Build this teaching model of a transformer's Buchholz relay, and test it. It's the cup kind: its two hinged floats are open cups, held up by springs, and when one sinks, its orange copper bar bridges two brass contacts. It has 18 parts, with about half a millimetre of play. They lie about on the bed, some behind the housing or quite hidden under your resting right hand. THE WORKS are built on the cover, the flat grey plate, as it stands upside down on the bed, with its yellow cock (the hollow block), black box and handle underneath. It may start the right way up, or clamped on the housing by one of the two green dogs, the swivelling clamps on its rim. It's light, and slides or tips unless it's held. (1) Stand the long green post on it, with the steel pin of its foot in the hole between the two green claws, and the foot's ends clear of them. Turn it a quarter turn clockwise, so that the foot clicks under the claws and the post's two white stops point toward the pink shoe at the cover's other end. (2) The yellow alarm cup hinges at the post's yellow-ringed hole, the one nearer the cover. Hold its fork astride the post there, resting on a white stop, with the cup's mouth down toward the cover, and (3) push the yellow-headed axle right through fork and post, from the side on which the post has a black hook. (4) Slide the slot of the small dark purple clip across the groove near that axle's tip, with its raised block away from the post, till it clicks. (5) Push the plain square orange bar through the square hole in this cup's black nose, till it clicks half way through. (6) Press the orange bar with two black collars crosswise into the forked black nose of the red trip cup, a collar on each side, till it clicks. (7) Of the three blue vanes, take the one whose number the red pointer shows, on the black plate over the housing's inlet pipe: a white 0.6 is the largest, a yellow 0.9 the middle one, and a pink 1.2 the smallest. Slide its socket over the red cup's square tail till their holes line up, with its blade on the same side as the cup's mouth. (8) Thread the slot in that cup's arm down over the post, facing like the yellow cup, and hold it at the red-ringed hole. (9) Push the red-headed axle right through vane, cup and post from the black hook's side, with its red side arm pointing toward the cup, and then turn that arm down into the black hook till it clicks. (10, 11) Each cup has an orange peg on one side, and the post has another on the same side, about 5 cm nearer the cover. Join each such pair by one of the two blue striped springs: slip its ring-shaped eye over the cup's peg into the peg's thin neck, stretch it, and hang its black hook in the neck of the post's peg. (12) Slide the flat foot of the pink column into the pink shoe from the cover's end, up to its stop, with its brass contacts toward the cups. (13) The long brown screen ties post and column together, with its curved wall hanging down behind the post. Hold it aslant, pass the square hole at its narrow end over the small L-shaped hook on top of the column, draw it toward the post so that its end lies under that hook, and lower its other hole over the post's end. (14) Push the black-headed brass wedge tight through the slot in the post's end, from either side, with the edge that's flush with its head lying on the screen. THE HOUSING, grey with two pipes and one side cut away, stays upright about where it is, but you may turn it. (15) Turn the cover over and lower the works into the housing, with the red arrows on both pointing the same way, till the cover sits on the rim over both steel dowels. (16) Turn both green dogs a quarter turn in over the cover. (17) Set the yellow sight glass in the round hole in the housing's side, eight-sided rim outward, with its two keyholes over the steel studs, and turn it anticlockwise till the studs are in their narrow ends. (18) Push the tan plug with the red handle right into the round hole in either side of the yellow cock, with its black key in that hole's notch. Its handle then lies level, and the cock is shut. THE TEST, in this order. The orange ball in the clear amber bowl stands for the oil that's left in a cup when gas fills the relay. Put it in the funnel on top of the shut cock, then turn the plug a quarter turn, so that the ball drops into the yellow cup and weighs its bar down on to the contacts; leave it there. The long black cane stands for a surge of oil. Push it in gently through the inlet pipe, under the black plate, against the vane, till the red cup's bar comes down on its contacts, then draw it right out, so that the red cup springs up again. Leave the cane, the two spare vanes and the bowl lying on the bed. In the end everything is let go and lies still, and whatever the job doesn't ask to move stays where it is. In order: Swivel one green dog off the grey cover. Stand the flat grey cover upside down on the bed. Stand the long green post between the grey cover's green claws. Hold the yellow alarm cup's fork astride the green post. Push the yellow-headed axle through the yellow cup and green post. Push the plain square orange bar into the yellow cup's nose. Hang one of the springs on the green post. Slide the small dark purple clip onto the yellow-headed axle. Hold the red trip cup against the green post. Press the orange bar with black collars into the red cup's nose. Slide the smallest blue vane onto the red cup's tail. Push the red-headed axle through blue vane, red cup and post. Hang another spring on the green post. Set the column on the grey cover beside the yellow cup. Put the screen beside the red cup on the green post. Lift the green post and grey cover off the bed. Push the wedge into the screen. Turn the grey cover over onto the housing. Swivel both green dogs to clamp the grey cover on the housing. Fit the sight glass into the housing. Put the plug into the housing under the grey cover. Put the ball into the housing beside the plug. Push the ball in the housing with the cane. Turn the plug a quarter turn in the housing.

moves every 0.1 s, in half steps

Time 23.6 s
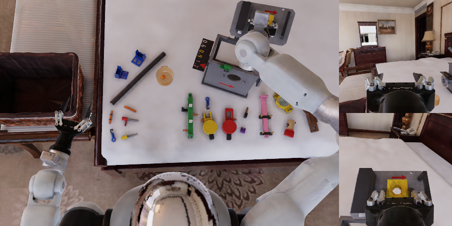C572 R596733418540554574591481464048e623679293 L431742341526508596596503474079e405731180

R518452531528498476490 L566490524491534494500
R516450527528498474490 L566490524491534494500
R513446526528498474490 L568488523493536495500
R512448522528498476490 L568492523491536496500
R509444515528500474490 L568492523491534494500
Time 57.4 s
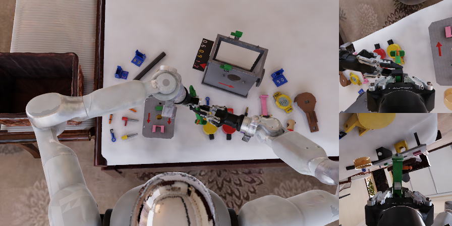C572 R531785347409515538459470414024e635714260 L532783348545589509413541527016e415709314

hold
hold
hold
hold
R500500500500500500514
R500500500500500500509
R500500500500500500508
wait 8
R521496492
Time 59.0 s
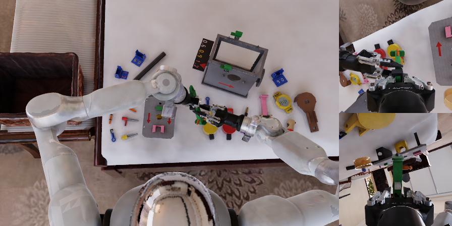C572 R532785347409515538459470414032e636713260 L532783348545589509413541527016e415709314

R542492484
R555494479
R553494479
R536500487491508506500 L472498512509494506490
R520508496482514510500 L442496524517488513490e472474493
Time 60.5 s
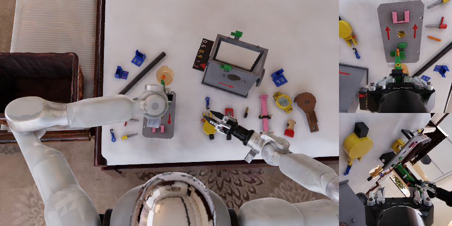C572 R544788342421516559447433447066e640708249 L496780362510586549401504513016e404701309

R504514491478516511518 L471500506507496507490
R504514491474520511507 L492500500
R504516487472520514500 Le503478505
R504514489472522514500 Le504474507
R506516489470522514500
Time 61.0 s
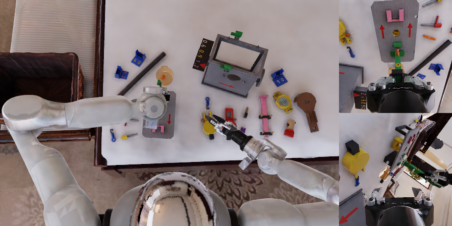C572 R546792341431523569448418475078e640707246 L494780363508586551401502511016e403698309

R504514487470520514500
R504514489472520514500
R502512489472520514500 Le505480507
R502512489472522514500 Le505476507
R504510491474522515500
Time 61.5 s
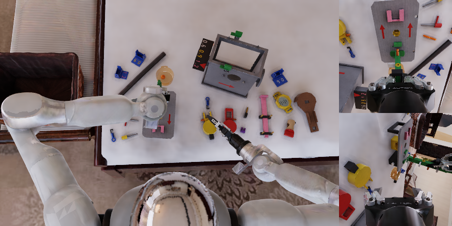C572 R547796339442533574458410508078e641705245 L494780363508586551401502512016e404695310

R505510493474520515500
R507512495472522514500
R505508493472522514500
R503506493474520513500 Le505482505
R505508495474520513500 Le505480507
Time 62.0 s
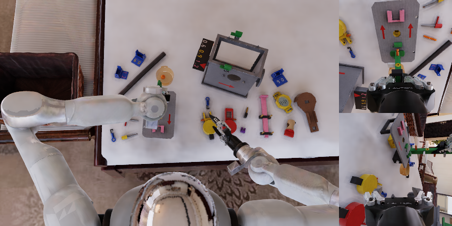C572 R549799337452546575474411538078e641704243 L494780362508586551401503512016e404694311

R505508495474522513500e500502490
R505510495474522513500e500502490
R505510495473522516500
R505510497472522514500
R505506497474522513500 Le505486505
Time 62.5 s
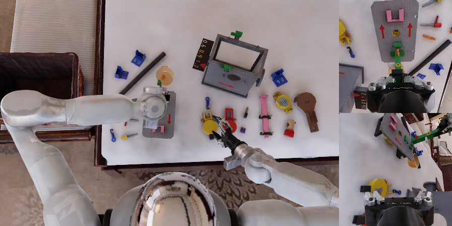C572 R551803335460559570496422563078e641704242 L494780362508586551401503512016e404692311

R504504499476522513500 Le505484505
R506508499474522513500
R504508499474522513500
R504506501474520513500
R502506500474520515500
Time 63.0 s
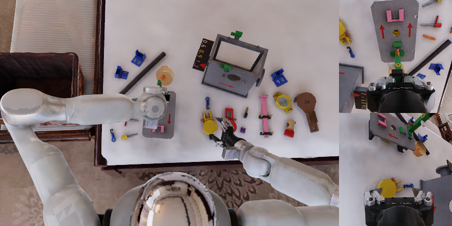C572 R552806333465570562516440578078e641704243 L494780362508586551401502512016e405691311

R505504503476522515500
R506508501476522513500 Le505486505
R506508501474522513500 Le505484505
R506510501474522513500
R507508503474522513500
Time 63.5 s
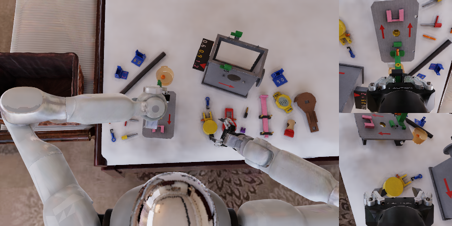C572 R553809332466581548542467585078e641706244 L494780362508586551401502512016e405688312

R509510502474522513500
R509508504476522513500
R509510502474522511500
R507510503474522511500
R505504507487512507500
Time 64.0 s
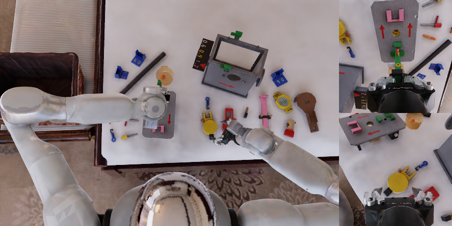C572 R555812331465587535560492580078e640708246 L494780362508586551401502512016e405688312

R507506505485512509500
R506510499478518512500 Le505488503
R507506507485514507500 Le505488503
R503500505496504501500
hold
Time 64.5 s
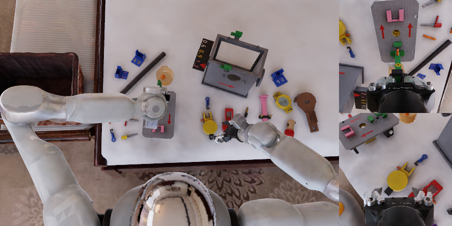C572 R556813331462588529567504575078e639710247 L494780362508586551401502512016e406687312

hold
hold
R488514513 L500510498
R480528520502502500500 L500518498
R483526516 L500518498
R487526509 L500508500
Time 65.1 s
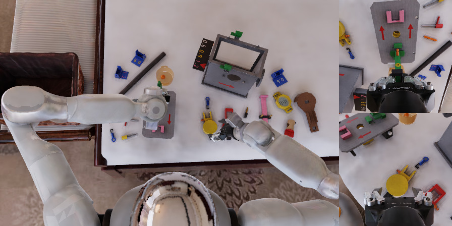C572 R553817334463588530567503574078e637715250 L494782362508586551401502512016e406688312

R491526508e494510520 L500502500
R489524508e494506524
R495512507
R495510505
R495514505
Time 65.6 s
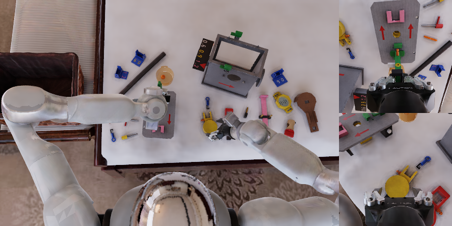C572 R551821336463588530567503574078e636717253 L494782362508586551401502512016e406688312

R493516505
R495514505e499496516
R495514505e500492518
R497514505
R499508504502500500460
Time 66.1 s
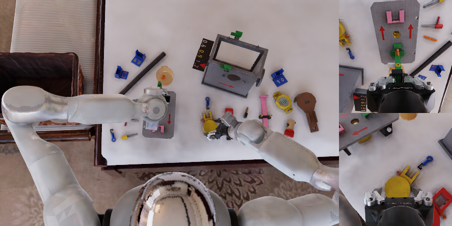C572 R549824337463588530567503574074e635717256 L494782362508586551401502512016e406688312

R500504502502500500460
R502504498500500500460
R501504496500500500460
R502504498500500500460
R502504498500500500460
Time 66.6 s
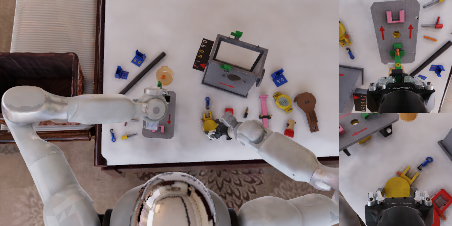C572 R549824337463587531567502574064e635718256 L494782362508586551401502512016e406688312

R502504498
R501504496
R501504496
R501504496
R501504496
R503504495
R503504495
R503504495
R503504495
R503504495
R502504498
R502504498
R502504498
R502486498 L500504500
R502470498 L500508500
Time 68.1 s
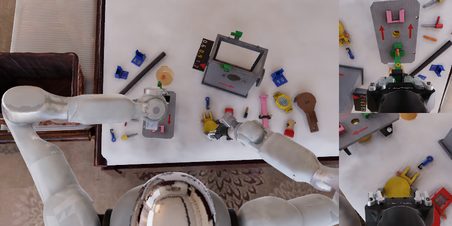C572 R550823336463588530567503574064e635717256 L494782362508586551401502512016e406688312

R498464502 L500510500
R496462511 L502508498
R498468511e508476509 L502508498
R498470513e506476511 L502506498
R498472513 L502506498
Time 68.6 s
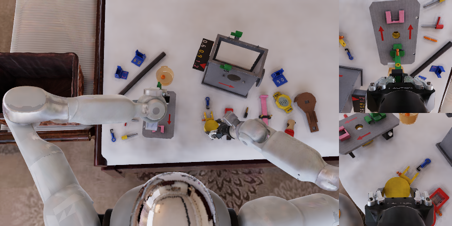C572 R550817336463588530567503574064e637712256 L494784362508586551401502511016e406689312

R496474509 L502506500
R497478507 L502506498
R498482509 L502508498
R498486513e502484512 L502512500
R496490511e501486514 L502510500
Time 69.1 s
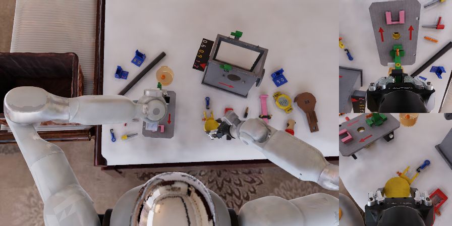C572 R550815335463588530567503574064e638710257 L494785363508586551401502512016e407690313

R498490511 L502504498
R498492509 L502504498
R498492509 L502506498
R496490509 L502504498
R496490509 L501504496
R496490509 L499504496
R498492509 L499504496
R498492509 L501506496
R497492507 L501506496
R497494507 L501504496
R497494507 L501504496
R498494509 L501504496
R498494509 L501506496
R497494507 L501506496
R497494507 L499504496
R497494507 L499504496
R497494507 L501504496
R497494507 L502504498
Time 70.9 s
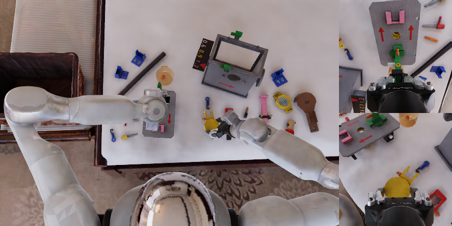C572 R550815336463588530567503574064e638709257 L494785363508585551401502511016e406689312

R497494507 L501504496498516500490
R497494505 L503504495498532500490
R498496502 L499504496498536500490
L499504494500538500490
L497504495500538500490
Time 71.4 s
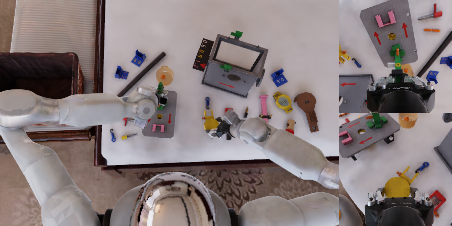C572 R549814336463588530567503574064e638709257 L495785363521585548407502536016e401687309

L497506495498538502490
L497506495498538502490
L495504495498538502490e478492482
L493504495498536502490e480488483
L493504495498536500490
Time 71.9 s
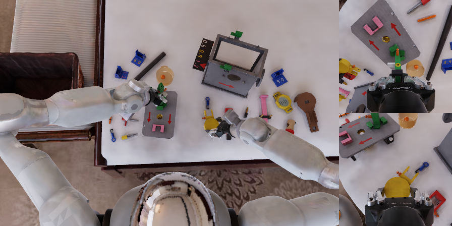C572 R549814337463588531567503574064e638709257 L496785363537585537428502569016e395683304

L493506495498536500490
L493506497498536502490
L493506497498538502490e512460508
L493504497498538502490e518456511
L491506498499538504490
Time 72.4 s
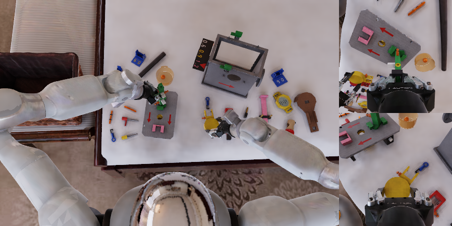C572 R550814337463588531567503574064e638709257 L497785363548585522456502590016e396676305

L493506497499536504490
L493504497498536502490
L491506498498536502490
L492506500498536502490
L492506500500538502490
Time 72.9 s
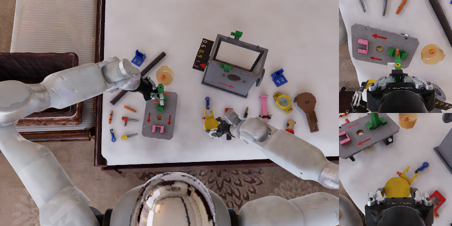C572 R550814337463588531567503574064e638709257 L497785362552585504489502599016e402672308

L492506500500538502490
L492506500501536504490
L492504502499526504490
L492502502498518502490
L495502503500508502490
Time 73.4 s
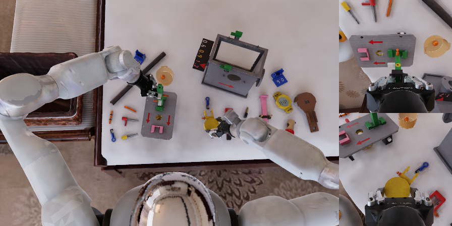C572 R550814337463588531567503574064e638709257 L497785362551586491514502599016e407671312

L496502503
hold
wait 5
L498502500500500500514
L498502500500500500510
L500502500500500500508
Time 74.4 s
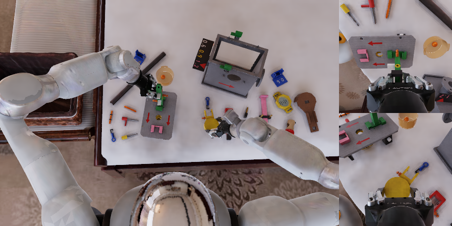C572 R550814337463588531567503574064e638709257 L496786363550586491515501599025e408670312

L504498499
L504498497
L504498497
L504498497
L504498497
L504498497
L504498497
L504496497
L504496499
L502498500
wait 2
R480464480500504500490 L488474502
R459430457500506500490 L474452503
R444424452500504500490 L472450514500494498500
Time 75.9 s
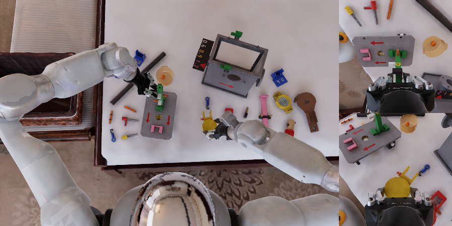C572 R545806332465588532570502571064e639707256 L493780363551586491514502599025e405668310

R449438461500504500490 L478464514495488495500
R453444467 L480470514495488495500
R469464480502500500490 L486480513498492498500
R468466484502502500490 L491482516497488495500
R457462480500506500490 L489480518492482491500
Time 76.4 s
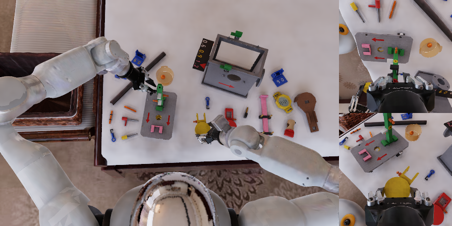C572 R536794326466588534573502568064e638705259 L490774366556583492504506600025e401667307

R438452477500504500490 L482480524490478492500
R456468484 L489488514495486495500
R453470491502502500490 L489490514495488495505
R445470492500508498490e472512567 L489486516492482491505
R425462490500504502490e460512585 L484482523490478490500
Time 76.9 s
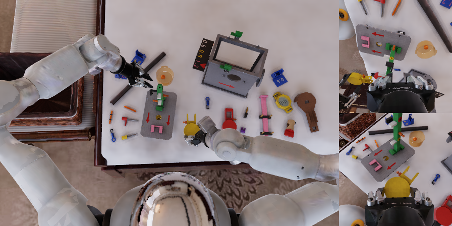C572 R524786323469588536578502563064e633707271 L487770370563578496490514599029e398669304

R451474498 L489490514493486495500
R450486506502502500490 L489492514495486495500
R439490512502508498490 L487488515493482493500e481516487
R420486516502508500490e428510602 L480488520490478492500
R447490510e453484572 L491492514493486493500
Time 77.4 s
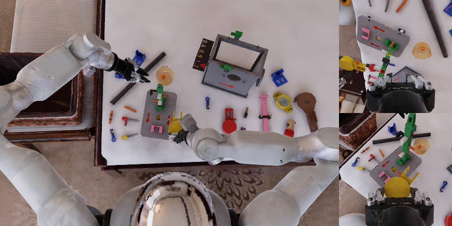C572 R509782325471588539581501558064e621711289 L484767374567574500476521595030e394672302

R458502523502502500490 L488496513493486495500
R449512530502506498490 L485494515491482494500
R436516535500508498490e422508570 L477494519489478494500
R455510521e449488551 L484498513493486497500
R467518531502502500490 L486500511493486497500
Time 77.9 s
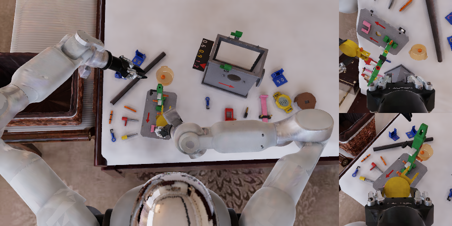C572 R498784332473587541584500555064e608710303 L480766377570571505465529589030e391673300

R461530540502504500490 L484498513491482494500
R452538546500506498490 L477498517489478494500
R469528529e457496531 L484500513493486497500
R490514510e480482520 L480500514491482496500
R500502502 L473502520484472493500
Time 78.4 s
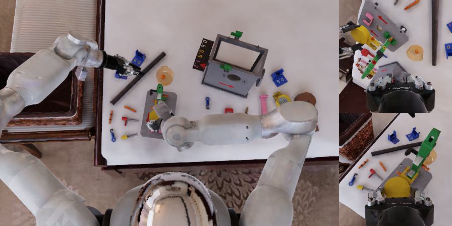C572 R492789339475587542585500552064e600710308 L476766380573568511452539578030e389675298

L459506520480468492500
R497502496 L461508518480468492500
R499504496 L458512516480468494500
R500504498e496484509 L458516512478468494500
R500504498e494482509 L457518510478468494500
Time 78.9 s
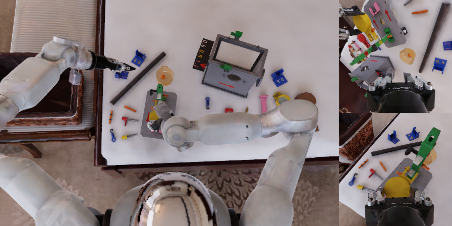C572 R492789339475587541585500552064e600709309 L466768384573565520436556553030e385678293

L457518509478468494500
L458520502478470494500e492490489
R497502496 L457524500476470494500e495486493
R497502496 L452528495477470498500
L455528490477472496500
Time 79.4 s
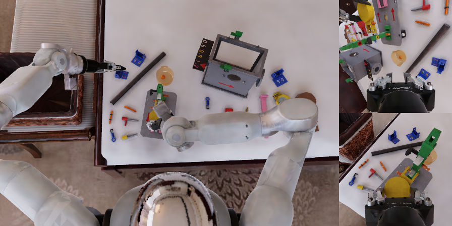C572 R491789339475587541585500552064e600707310 L456773384570566527429567521030e382678290

L458528486475472495500
Re497488505 L458534484475472495500e495492493
Re497488507 L458534482475472495500e496488493
L457534480475472497500
L464532472475474495500
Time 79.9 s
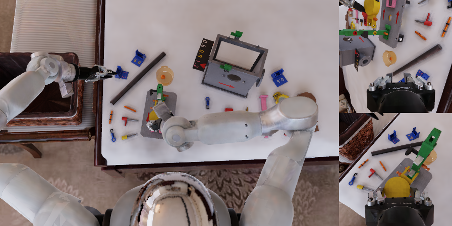C572 R491789339475587542585500552064e599706310 L446781380567569529432572486030e380678287

L467534466473474495500
L470538461473474495500
L471538459472476493500
L473536458472476493500e495496493
L473538456472476493500e495496493
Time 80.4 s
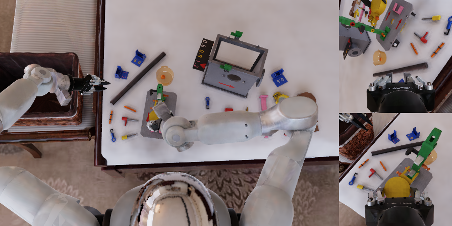C572 R491789339475588541585500552064e599706310 L440789371564572527444568454030e378678284

L477536454472476493500
L478534451472474491500
L484534448474476491500
L487536445472476491500
L491536443471476489500
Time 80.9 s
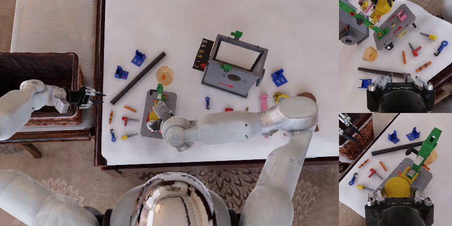C572 R491789339475588541585500552064e599706310 L436797359565572524463558427030e376679280

L491534443471476489500e485520474
Re497490505 L492534440471476489500e482524471
Re497488505 L501530445473476487500
L507528444475478485500
L506530440473478485500
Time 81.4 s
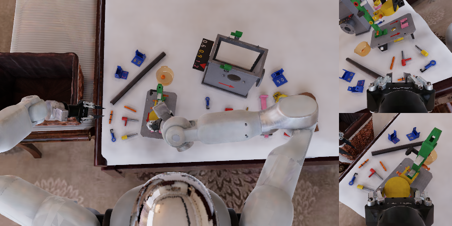C572 R491789339475588541585500552064e599704311 L436804346568570522487541409030e373683275

L506532438473476485500e486524468
L508530439473476487500e485526464
L513528440475476485500
L519528443476476482500
L519530443478478484500
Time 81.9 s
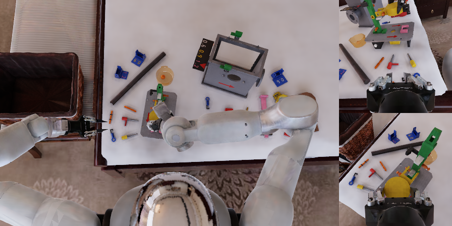C572 R491789339475588541585500552064e599704311 L439810333573565523513520403030e371688270

L518528447481482485500
L516522458486486489500e494524481
L509514476493492493500e494520481
L509510482493492493500
L509508482493492493500
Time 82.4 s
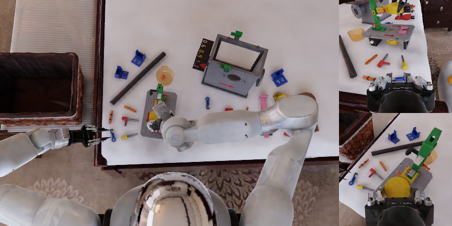C572 R491789339475588541585500552064e599704311 L442814326575561525525509403030e370692267

L508510478493494493500
L509508482493494495500
L507510484493494495500
L509508484495494495500e497514486
L507508482495496495500e497514482
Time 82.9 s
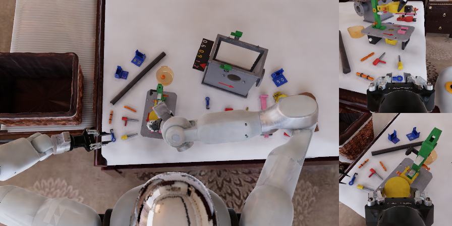C572 R491789339475588541585500552064e599704311 L444816322577559526530502405030e370694266

L506506487495496497500
L503502493
hold
hold
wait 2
R502506508502500502490 L522506506
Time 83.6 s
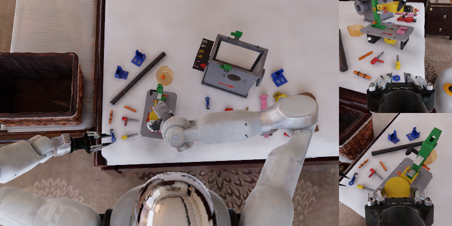C572 R491789339474587542585500552064e599704311 L444817321577559526532501405030e369695265

R501510514503502504490 L541512510
R506512509 L538508505
R506508509 L529508502500500500500
R505506513 L525512505e502518502
R505506513502500502490 L529510502e502518502
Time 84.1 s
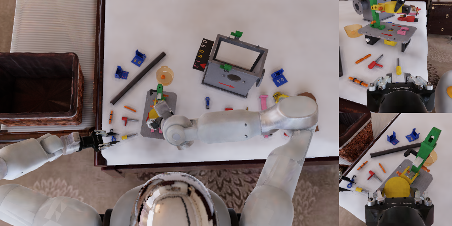C572 R491790341473587542586501552064e599705311 L451819323576559527532501405030e371697268

R507504513 L523510502
R508504509 L519512502
R506502511 L515512503
R506500509 L509508502
R507500513 L507508503
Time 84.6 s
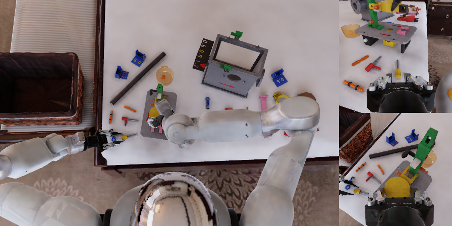C572 R491791343473586543585501552064e600705310 L455821324576559526532501405030e372700270

R505500517 L509508502
R505500515 L509506502e501512496
R505500513 L504504501500500500470e498510490
R504500511 L500502500500498500470
R504500511 L498502498500500500480
